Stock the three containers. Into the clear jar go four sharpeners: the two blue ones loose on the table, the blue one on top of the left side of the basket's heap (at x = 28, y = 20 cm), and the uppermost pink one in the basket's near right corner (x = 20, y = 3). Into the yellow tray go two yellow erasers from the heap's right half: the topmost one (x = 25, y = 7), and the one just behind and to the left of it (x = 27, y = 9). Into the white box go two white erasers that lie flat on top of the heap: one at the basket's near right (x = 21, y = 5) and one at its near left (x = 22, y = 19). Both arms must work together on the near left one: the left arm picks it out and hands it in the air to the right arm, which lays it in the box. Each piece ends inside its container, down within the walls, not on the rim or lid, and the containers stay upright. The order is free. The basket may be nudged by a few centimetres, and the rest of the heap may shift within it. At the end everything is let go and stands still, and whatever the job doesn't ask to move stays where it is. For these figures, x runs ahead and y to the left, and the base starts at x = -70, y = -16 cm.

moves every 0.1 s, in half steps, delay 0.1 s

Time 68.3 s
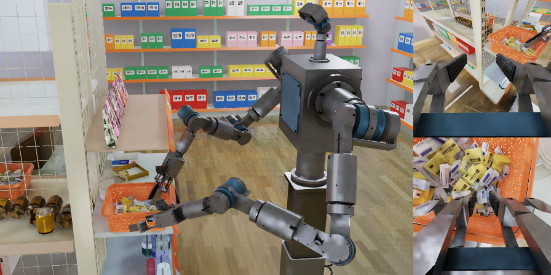C520 R447707647452588499470485594028e539658700 L446681562433550555564500577063e576649478 E500541

hold
R500502500500500498495
R500500500500500498495
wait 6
R502502502502500498500
R504504502502502496500
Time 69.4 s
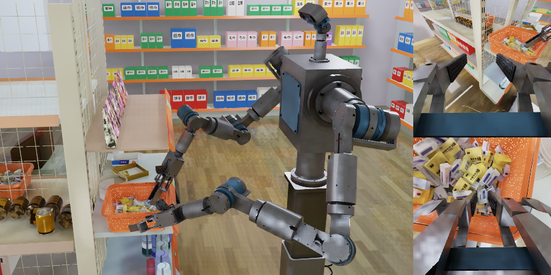C520 R447707647453588499470485594023e538657700 L446681562433550555564500577063e576649478 E500541

R504504502
R506504503502500496500
R504502502
hold
hold
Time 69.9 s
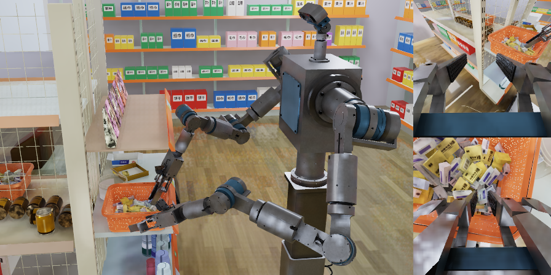C520 R447707647455589500470484594023e537656699 L446681561433550555564500577063e577649478 E500541

hold
R502502500502496498500
R502502498504492498500
R502502498504490498500
R502502498504490498500
R500502498504490500500
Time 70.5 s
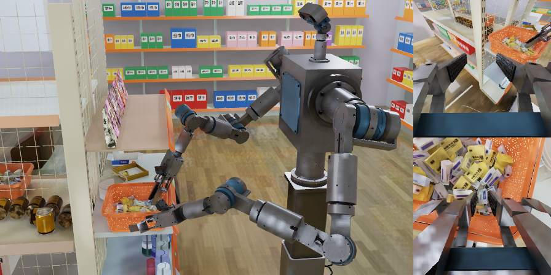C520 R447707647455589500464482591023e537656699 L446681561433550555564500577063e577649478 E500541

R500502500506490501500
R502504500504494498495
R502502500500498498495
R502502500500500500493
R502502502500500500495
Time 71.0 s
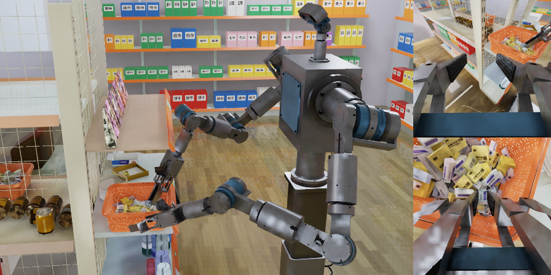C520 R448707646455589500459480589018e536655700 L446681561433550555564500577063e577649478 E500541

hold
hold
hold
R500504500502500500507
hold
hold
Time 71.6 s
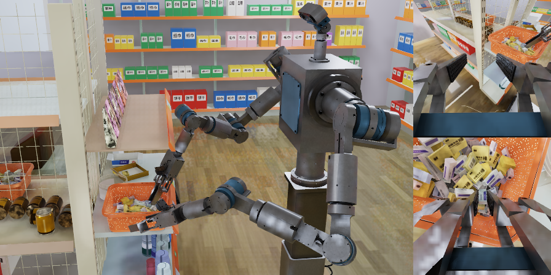C520 R447707646455589500459479589017e536656700 L446681561433550555564500577063e577649478 E500541

hold
hold
R502502502500502498505
hold
hold
hold
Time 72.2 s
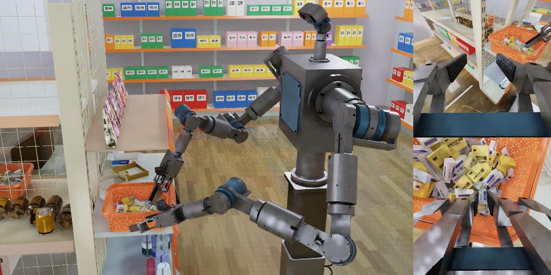C520 R447707646456590500460480589017e536655699 L446681561433550555564500577063e577649478 E500541

hold
R504490500
R508480501
R510476499
R508474499
R512458499495504508500
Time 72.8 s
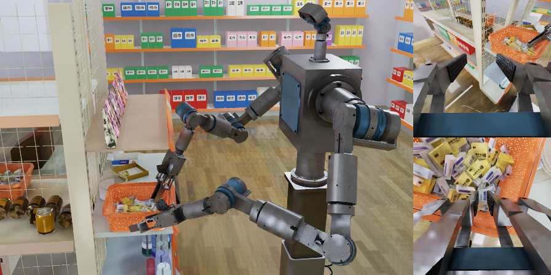C520 R451705648457590502459479589017e536656699 L446681561433550555564500577063e577649478 E500541

R516446498493510515500
R518444498493512515500
R520442498491510515500
R514454499493508511500
R510470499495506508500e497502506
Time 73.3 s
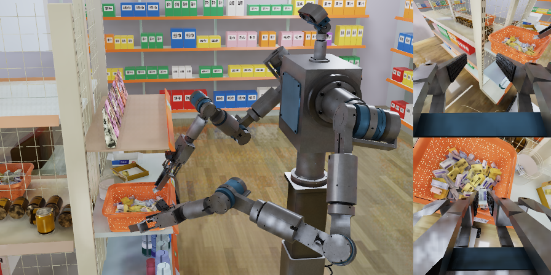C520 R455689647446584499470482594017e539658700 L446681561433550555564500577063e577649478 E500541

R504484498498504504500e493500507
hold
hold
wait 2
R493496515499500508500
R485494533499500514500
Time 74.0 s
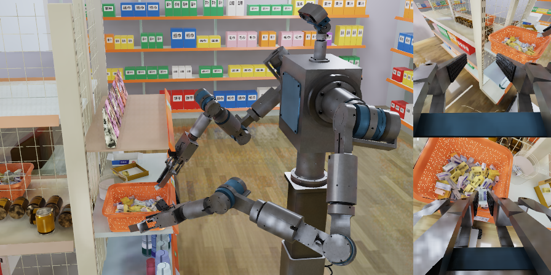C520 R455687647443582499472482594017e540659704 L446681561433550555564500577063e577649478 E500541

R474486560496502518500
R464480583494504520500
R463490589494504518500
R464502585495504516500
R459516595493504507500
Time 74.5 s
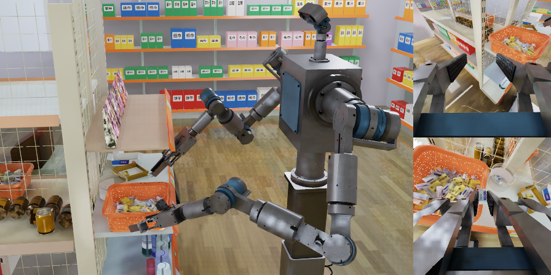C520 R446684667430571497478482596017e545664721 L446681561433550555564500577063e577649478 E500541

R456526604494504501500
R453526612494504499505
R453526610494504499505
R451522610494504501500
R453520610494504503505
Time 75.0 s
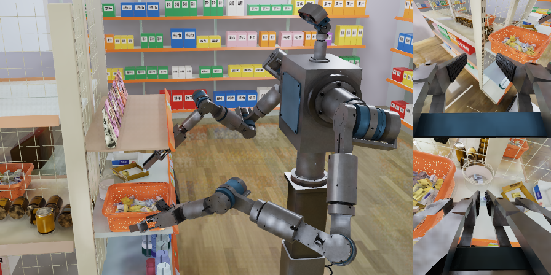C520 R434690695429570495481488597010e551664741 L446681561433550555564500577063e577649478 E500541

R451516614493504505500e527492555
R451516614493506505505e524492548
R453516610493506505505
R453512612493504507505
R451508614493506507500
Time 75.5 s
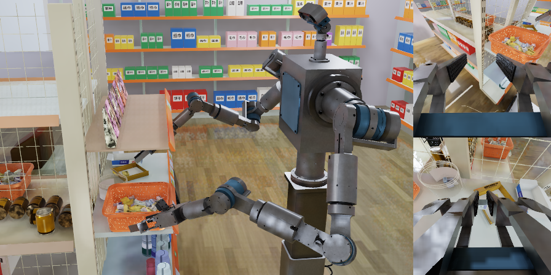C520 R421693725425566493485493599017e557661755 L446681561433550555564500577063e577649478 E500541

R453510612493506505500
R451508612493504505500
R451508610491506505500
R454504602493506507500
R459504589493504507500
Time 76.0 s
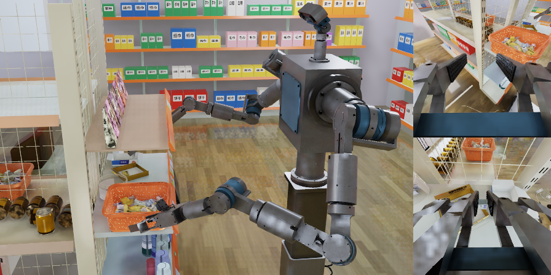C520 R409697754421561493489497599017e556656764 L446681561433550555564500577063e577649478 E500541

R470510563495504506500
R476516546496504504500
R473532526498502498500
R471544511499500494500
R476544500499500494500
